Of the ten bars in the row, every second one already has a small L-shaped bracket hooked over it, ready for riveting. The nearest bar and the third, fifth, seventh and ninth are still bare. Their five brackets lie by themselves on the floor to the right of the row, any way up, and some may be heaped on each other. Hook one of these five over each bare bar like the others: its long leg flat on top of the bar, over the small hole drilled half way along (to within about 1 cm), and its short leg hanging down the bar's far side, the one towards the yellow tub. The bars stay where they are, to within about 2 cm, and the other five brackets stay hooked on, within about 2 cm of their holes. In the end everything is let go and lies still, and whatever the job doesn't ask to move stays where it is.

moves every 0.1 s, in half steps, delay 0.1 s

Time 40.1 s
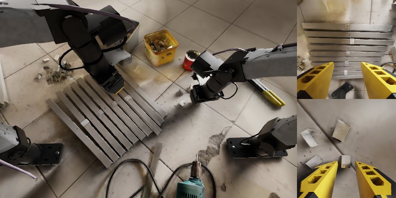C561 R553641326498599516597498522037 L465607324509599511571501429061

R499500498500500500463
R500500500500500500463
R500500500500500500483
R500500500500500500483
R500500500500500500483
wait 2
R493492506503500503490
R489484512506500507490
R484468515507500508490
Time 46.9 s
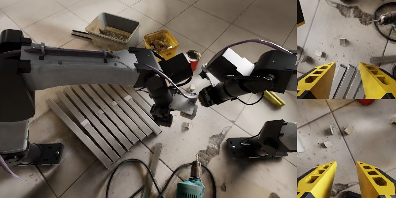C561 R556624322493594535594494535043 L522626299539590482462498408052

R569474592526594511500 L561530494504488501500
R553474572521572508500 L531522507504488501500
R536472558519556507500 L524512511506490498500
R518466545519536507500 L518498511505492496500
R509468537516524506500 L516490510505494496500
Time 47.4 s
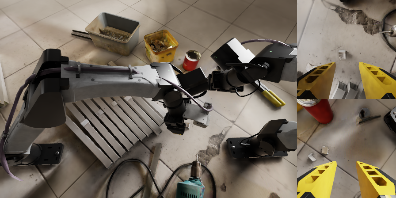C561 R566624333509590542599496489043 L530633296537591482464496407052

R507470529514516504500 L513490509505494496500
R506470527511512503500 L513490509505494496500
R504470526511510503500 L511490509506494498500
R504470526511510503500 L509492508506494498500
R503478518509508502500 L509494508504496499500
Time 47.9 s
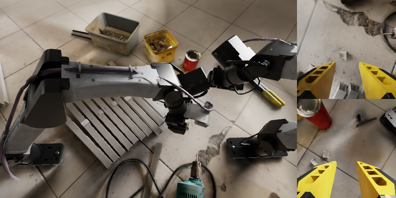C561 R567622336509589545599498483043 L532632296539591483465498406052

R505488509506506500500 L504496505
R504494505 L504496505
R501496502
R501496502
hold
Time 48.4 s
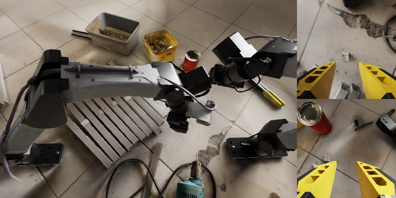C561 R568620337511587547598499479043 L533631297540591485467499406052

hold
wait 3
L504510499
L510520499
L512528498
L515532500
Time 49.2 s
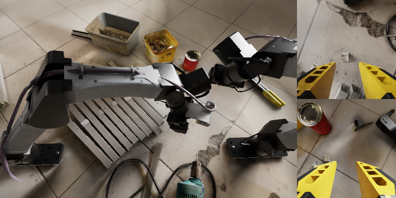C561 R568620337511587547598499479043 L533634297539591485467499406052

L515526500
L514522498
L514516498
L511512497
L510508497
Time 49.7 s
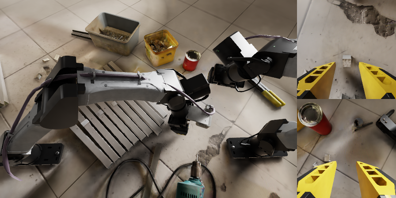C561 R568620337511587548598499479043 L534640298538591485467498406052

L510508497
L510506497
L508504498
L507502496501500498491
L508500498501500498491
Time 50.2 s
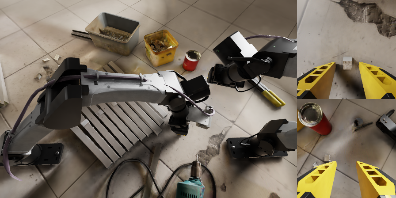C561 R568620337511587548598499479043 L535641298538591485467498406050

L505500496501500498489
L505500496501500498493
L501502498
hold
L496504499
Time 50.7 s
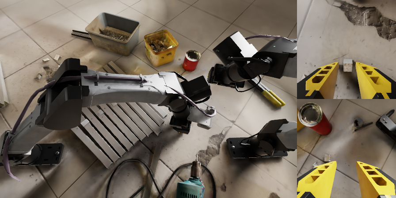C561 R568620337511587548598499479043 L537641297540590486467500406038

L494504500
L496504499499500502463
L496504499499500502463
L496502499499500502484
L496504499499500502484
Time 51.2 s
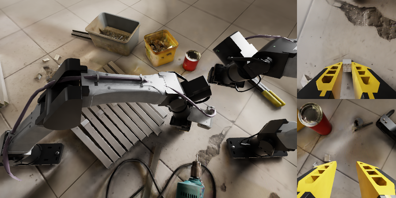C561 R568620337511587548598499479043 L537641297540590486467500406017

L496502499499500502484
L496502499
L496502499
L498494499
L498484501
L500460500
L504434501
L509396503502500491490
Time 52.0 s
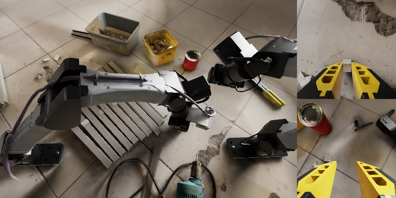C561 R568620337511587548598499479043 L533640296535592484467496406017

L514366506504500486490
R491502497 L471368507502484491490
R484506494 L431374506501466496490
R461514487 L383402506499452504490
R440522482 L366424507498444509490
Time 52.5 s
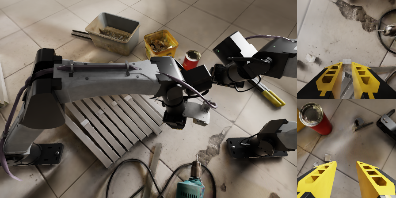C561 R567620337511587548598499479043 L526629295529594484472492404018

R418536477 L355448510500440513490
R406544474501506496500 L352466515498436515490
R430550490501510498500 L351470518500436513490
R462552507503512497500 L353470517502436512490
R491540513503510497500 L352470515503436511490
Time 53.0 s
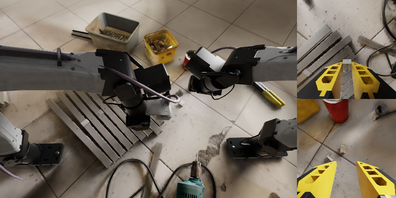C561 R549627333507588547599501483043 L490623293517598490512488401018

R503532510502506493500 L350474514504436513490
R509524503502504491500 L347478513504436513490
R512522498499504490500 L347482513507436515490
R514520498499504490500 L349484512507438515490
R514518498500504492500 L351488511508438514490
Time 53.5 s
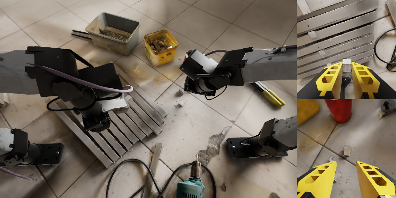C561 R547630335507588548598502481043 L456620292504600493550492414018

R514516498500504492500 L366504511508444512490
R514516498500504492500 L380520511510450512490
R511514497500504492500 L426536512509468508490
R510512497500502494500 L464544511507484502490
R507508496 L489536512508494498490
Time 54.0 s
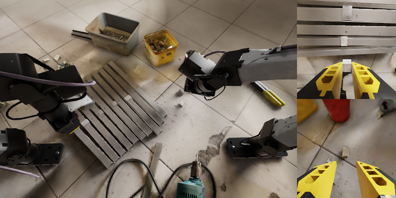C561 R547631336510587548598500480043 L432624292495600494574500433018

R505504494 L495524510508496498490
R505506494 L497510509506496498490
R505506494 L499502511506496498490
R505506494 L499500511506498498490
R503504497 L499500511506498498490
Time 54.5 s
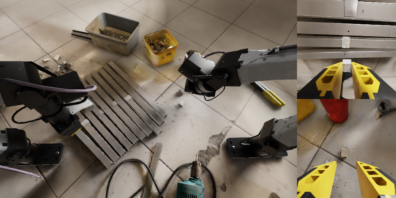C561 R548631336511587548598499479043 L431628292495600494575500434018

L499500511506498498490
L499500511506498498490
L498500509506498498490
L500498506
L499498504
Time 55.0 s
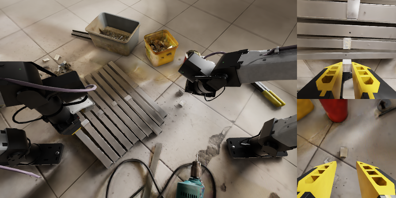C561 R549632335512587548598499479043 L430629293495600495576501435018

L501498504
hold
hold
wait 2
R499504502 L499512502
R497510505 L497522503
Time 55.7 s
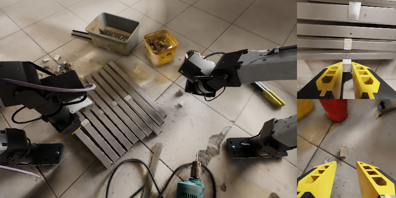C561 R549632335512587548598498479043 L431629294496600497576501435018

R495520512 L496526501
R496526514 L496524499
R498528515 L498520499
R501526516 L498516499
R500522515 L497512497
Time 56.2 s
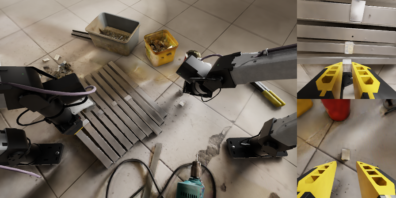C561 R547636337511587548598499479043 L431632294497600498577501436018

R499518511 L497510497
R498514509 L498508499
R498512509 L498508499
R500510508 L498508499
R500508506 L497506497
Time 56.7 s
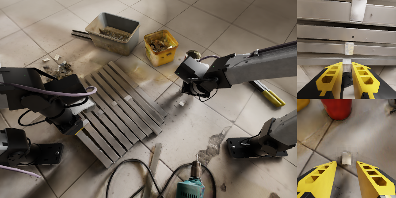C561 R547639339512587548598498480043 L430633294497600498577501436018

R499506504499500502495 L498506499
R499506504497500503495
R501504502 L500504500
R501504502 L500504500
R498504501498500501461 L500506500
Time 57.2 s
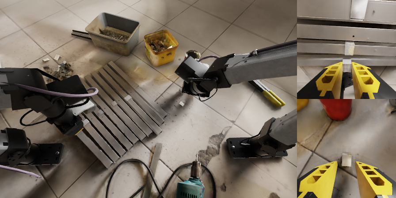C561 R547639340512587548598498479039 L430634294496600497576501435018

R498504501498500501461 L500506500
R499504502498500501483 L499506498
R499502502498500501483 L499506498
R493494506501500504483 L499506498
R486484508502500508490 L500506500
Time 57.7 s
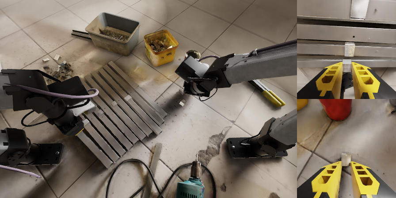C561 R547640340511587548598498479018 L430635294496600497576501435018

R483472512505500509490 L499504498
R479462513505500511490
R477454515507500510490
R477446515507500510490
R480442516509500510490
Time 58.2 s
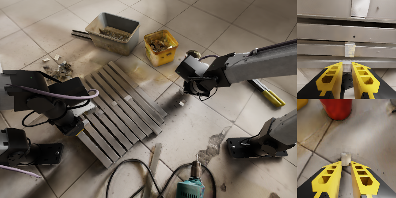C561 R547639340511588547598498480018 L430636294495600497576501435018

R480440516510500512490
R482440516509500510490
R483442513509500510490
R484444515509500510490
R484448515509500510490
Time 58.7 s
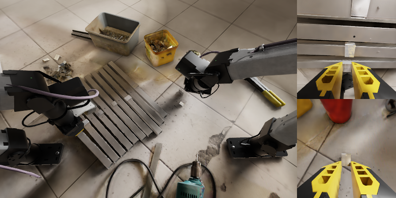C561 R547636340512588546598498480018 L430636294495600497576501435018

R482454516509500510490
R484458515509500510490
R483460513509500510490
R483460513509500510490
R486460515509500510490
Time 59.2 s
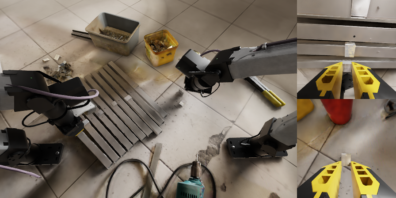C561 R547634340511588546598498480018 L430636294495600497576501435018

R487466512509500508490
R493480506506500505490
R499494502
hold
hold
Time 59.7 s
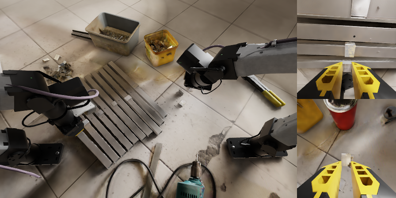C561 R545630341507587550598503480018 L430636294495600497576501435018

R500500492499494498490 L500500500500498500514
R497500484496486495490 L500500500500500500513
R496504459489466491490 L500500500500500500510
R494508439481448487490
R490516411474428483490 L500492500
R490528392468414476490 L500484500
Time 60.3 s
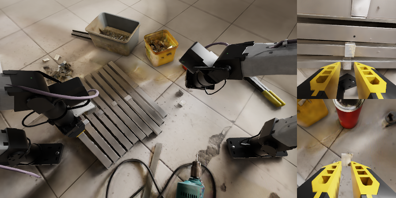C561 R544627338503588548600500495018 L430636294495600497576501435029

R491534381463406476490 L502460501
R491534380463402476490 L507436504
R491536380463402476490 L552428514507518483500
R491538380463400476490 L587432518510536472500
R493544381461402476490 L610450513509556468507
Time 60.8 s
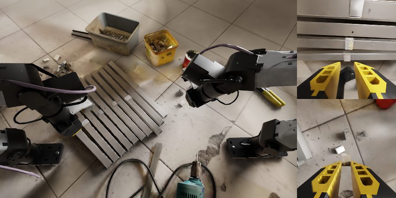C561 R541628319494596529586490551018 L431629294496600497574501433029

R496548382462404478490 L621466507507570469507
R499552394465416479490 L628476503505578469507
R505560405468426478490 L627478499505582469500
R513560425473444481490 L631476498505584469505
R518556440478460482490 L630476496505586469500
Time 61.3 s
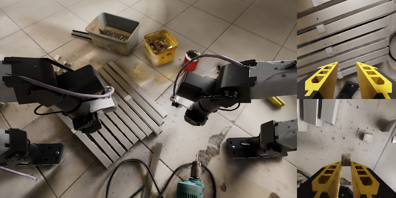C561 R537632303493599511550494586018 L452625296514599502545495411039

R520548456483476486490 L632476496507588467506
R519542465486486489490 L632476494506590465505
R519536473489492491490 L622476490505584467505
R518534476489494491490 L614476489505578469500
R518532476491494490527 L590478486503564474500
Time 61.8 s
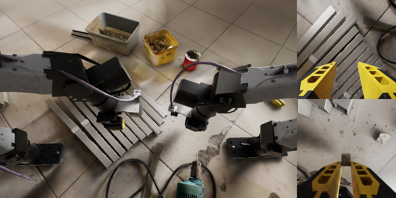C561 R538636299496600505536496593018 L478623298532594494493496400048

R518532476491496490527 L569478486502550479500
R518530476491496490520 L544480487502534485500
R518530478491496490500 L533482490500522487500
R507516483493498496500 L527484492499514490500
R494498493497498503500 L525484492498512492500
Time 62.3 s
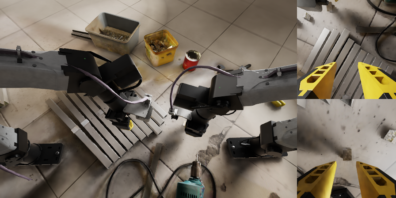C561 R539639297499600503534498594043 L485622297537592488471499404048

R482474501500500508500 L525486492498510492500
R476454505501500510500 L523486493498508492500
R475428514503504511500 L514490492498506494500
R473406523505510515500 L511494495
R493416538505540511500 L508496498
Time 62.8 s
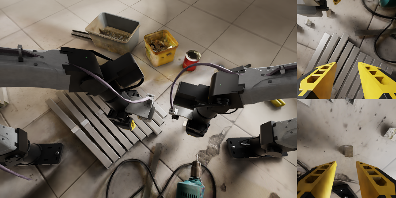C561 R539635296500600501534499594043 L488621296539591486468499405048

R515438550504570505500 L504498501
R527458567507592502500 L511500501
R522464581512602505500 L519502501
R516462589517606507500 L542504502
R518462595521608506500 L560508505
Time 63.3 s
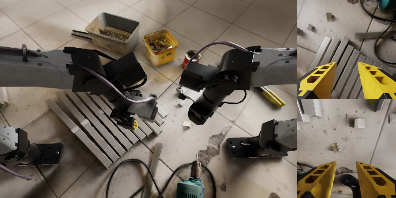C561 R544627305502600501571498571043 L491621296540590485466499406048

R520466594520608504505 L588510507
R522468594520608502505 L605514508499494502500
R524472593517610501500 L615516507499494504500
R526474592517610501500 L616518509500492506500
R526474594517610501500 L616524511502492506500
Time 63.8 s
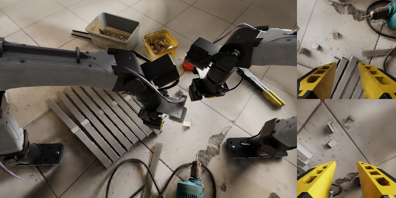C561 R548624319503600507598496519047 L511622296541590483463499407048

R528474594517610501500 L615528513503490503500
R527474588516602499500 L582540509504490505500
R526476580516596499500 L550548506504490505500
R522478565516574497500 L519542507502490508500
R517482551514556498500 L509532508502490506500
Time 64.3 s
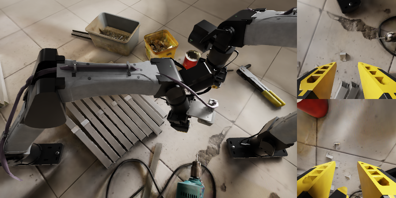C561 R552621333508599508590496456047 L533628296541589483463499407048

R513484536511536497500 L503518511503490503500
R510484526510522497500 L499510511503492503500
R511486522508514498500 L497510511504492505500
R509486522508510498500 L497510509504492505500
R508486520508510498500 L495510510504492505500
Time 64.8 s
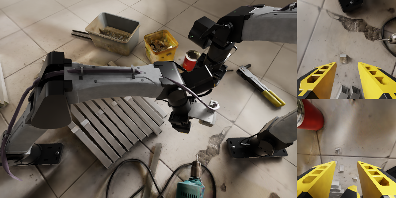C561 R554621337510599508579497439047 L535631296541590483464498407048

R508486520508508498500 L493512511504492505500
R507488517507506496500 L494512508504494505500
R505492511505504496500 L493512504502496506500
R504496505 L494510502
L496508499
